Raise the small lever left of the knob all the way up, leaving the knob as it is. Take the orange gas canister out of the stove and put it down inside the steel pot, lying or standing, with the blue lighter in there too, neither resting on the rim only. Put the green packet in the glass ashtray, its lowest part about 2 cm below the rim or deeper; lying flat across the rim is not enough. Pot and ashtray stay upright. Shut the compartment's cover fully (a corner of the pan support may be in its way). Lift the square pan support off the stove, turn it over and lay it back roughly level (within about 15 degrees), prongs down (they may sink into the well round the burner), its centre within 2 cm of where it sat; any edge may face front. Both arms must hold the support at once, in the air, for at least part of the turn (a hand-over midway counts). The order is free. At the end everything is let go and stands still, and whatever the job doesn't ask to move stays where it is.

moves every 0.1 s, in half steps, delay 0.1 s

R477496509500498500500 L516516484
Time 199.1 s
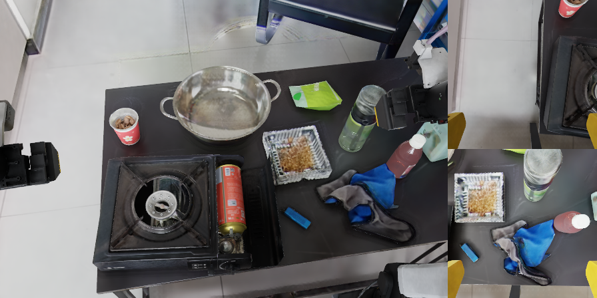C556 R584632358493588546599499517094 L414629327489588546598502521094

R453490515500494498500 L533532468502502500500
R438488525500494498500 L545536455504502500491
R437480531504496498500 L553528450510504501491
R444478535506498499500 L553528450510502501492
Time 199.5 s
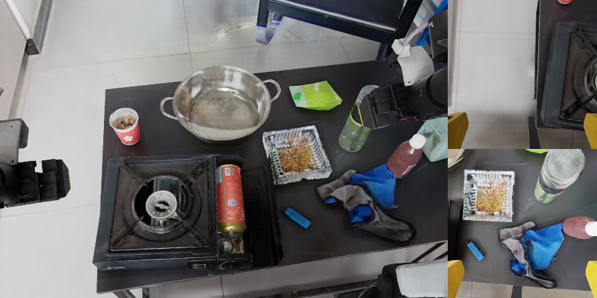C556 R576634361491590543597499524094 L419636322490589545598501519088

R446480540506498499500 L551534452508500501500
R451488548506498499500 L549536454506500501493
R452494554506498499500 L547538456506498499495
R459498559508496499500 L546538458506496499493
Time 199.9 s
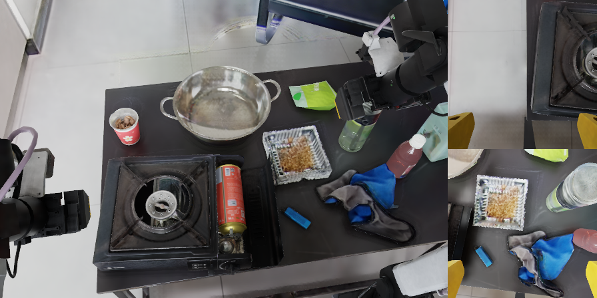C556 R566635367490591541596498529094 L430644313492588548599501514078

R463502561508496499500 L546540460508496499495
R469506562508494499500 L544540463508494499493
R471510564508494499500 L544540465508492499495
R477514565508492499500 L543540471508488499493
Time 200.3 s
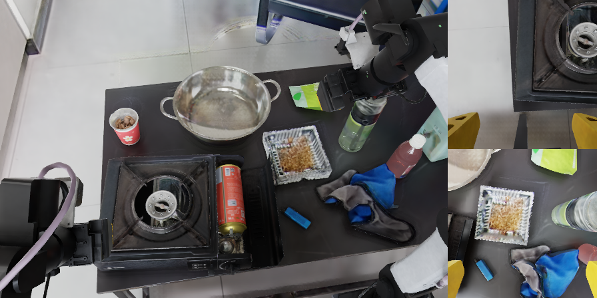C556 R560640377490591540595497531094 L440652305495587550600500508069

R481516565508490499500 L541538473508486499495
R483518564506488497500 L540540477508482499494
R486518566506488499500 L538540478510480499495
R488520568508488499500 L538538481512478497493
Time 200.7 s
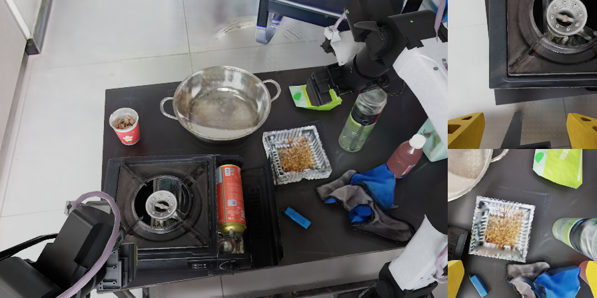C556 R558646385490591540594495535094 L449659300497587550600501503062

R492520567508488501500 L539538487514478496495
R497520565506488501500 L543540491514478496493
R500522566506488501500 L547542492512480497495
R502524566506488501500 L552538496513482494494
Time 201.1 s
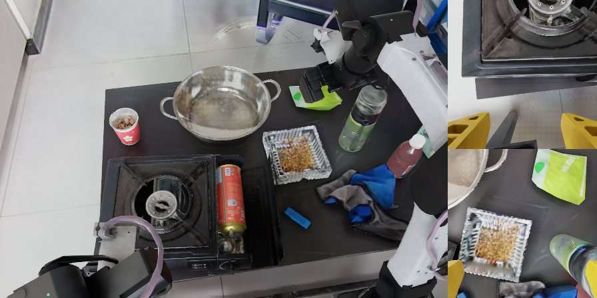C556 R558655396489592539591494540094 L459668296495586551600503504052

R504524566506486501500 L554538498513486492495
R508524566506486501500 L556540500511488493493
R510524565506486503500 L556540500509492495495
R513526563506486503500 L558540499510494497493
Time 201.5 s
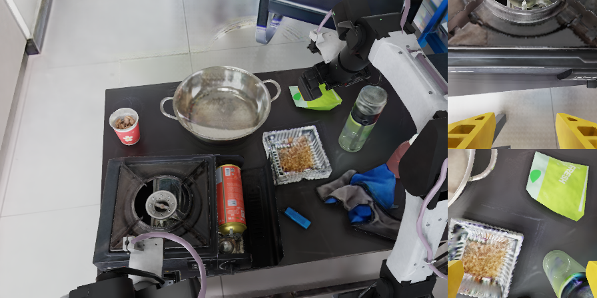C556 R559662403489592537590493544094 L469675295496584554600500507045

R515528561506486501500 L558542499510496499495
R519528560506486501500 L559540501510498499494
R523528560508484501500 L557540503508498499495
R529528557508484503500 L557540503508500501493
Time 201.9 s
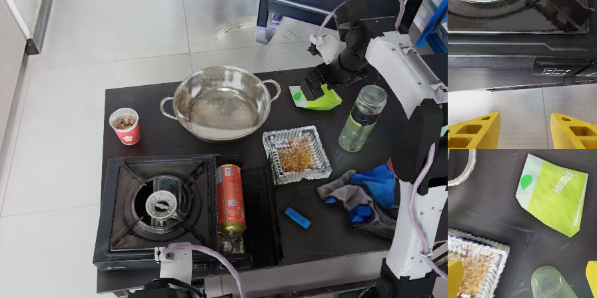C556 R563671412488592536587493549094 L481684295496583555600499508036

R531526555506486501500 L559540503508500501495
R519510540506488503500 L539524504508500501500
R517508538508488503500 L533522508508500497500
R516506536508488503500 L536520512507502495500
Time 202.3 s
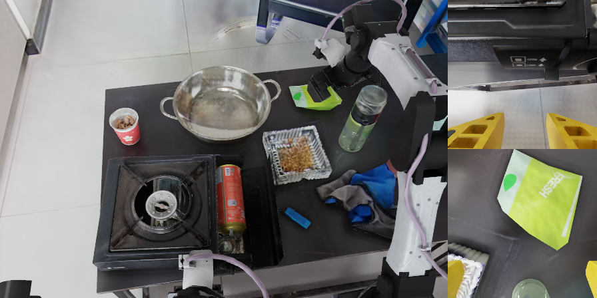C556 R568677416487593535585492552094 L488691295495583556600501507031

R520510538508490503500 L531528510506502499500
R514506531506492503500 L513520509506502503500
R511502529506492503500 L507518509506502501500
R507496529508494503500 L503518510
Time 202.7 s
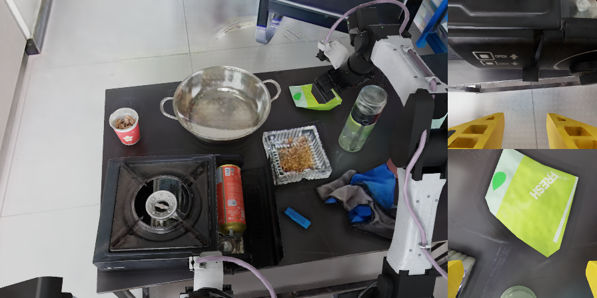C556 R572681419486593534583492556094 L493696296498582557600497507031

R509496527508494503500 L499520510505502505500
R511496527506494503500 L497520510505502507500
R511496525506494503500 L497516510505502505500
R509498525507496505500 L495516513505502505500
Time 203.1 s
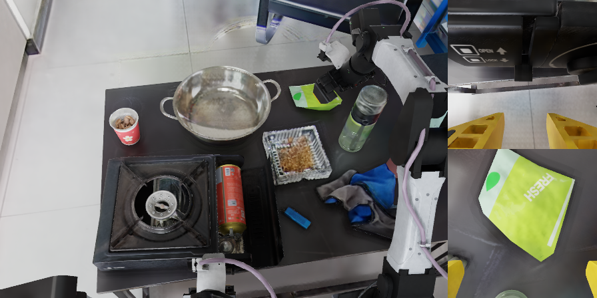C556 R573682421486593535582491557094 L494699296498582557600498507031

R508498521507496505500 L495516513505500505500
R507498523506496503500 L495514513505500505500
R504494520506496503500 L495508511505500505500
R500492520506496503500 L493502511
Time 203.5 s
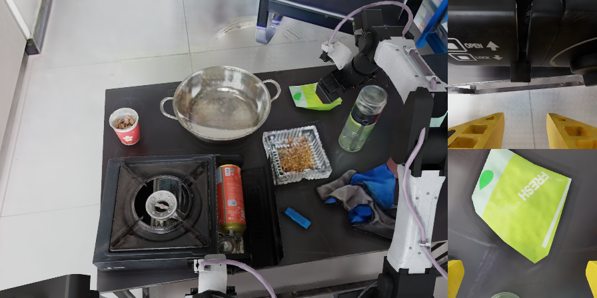C556 R575684422485593534581492558094 L494701296498582557600498507031

R500488518506498503500 L495500511
R500488518507498505500 L495500511
R500488518507498505500 L495500509
R500488518507498505500 L495500509
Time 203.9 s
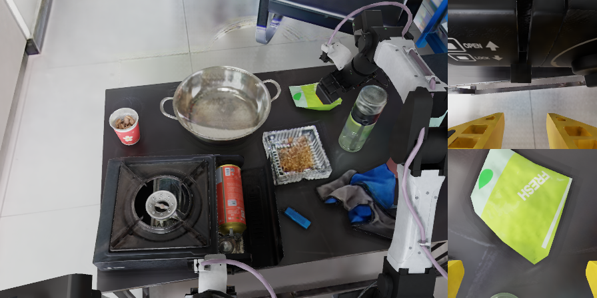C556 R575684422485593535581492558094 L494702297497582557600498507031

R500490514 L495500507
R499494508 L497500506
R498498504 L498500504
hold
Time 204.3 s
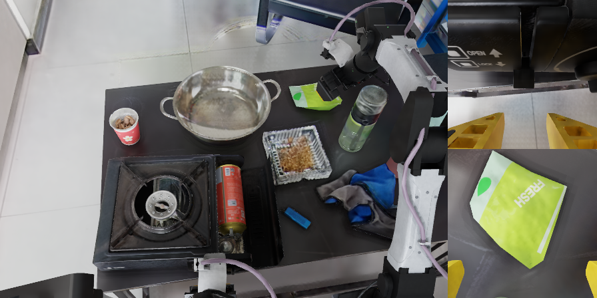C556 R575683424483592537581492558094 L494702297496581559600500507031

hold
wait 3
R503520506495492489500 L499496506500502498495
R505540509489482477500 L496492515500502500495
R509562509484474466500 L496490519
